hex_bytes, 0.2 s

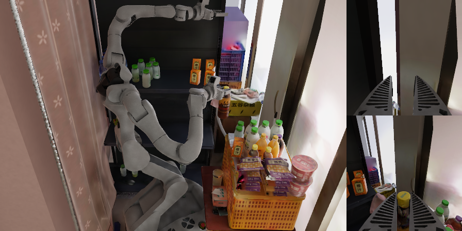R 320 891 1582, 63 27 73, 76 0 -65, 29. L 326 575 2033, 84 16 52, 53 0 -85, 58. Camera 1661, 0 56 83, 100 0 0

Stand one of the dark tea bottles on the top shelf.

94659586E9368087A0FFF80080080080080080081F
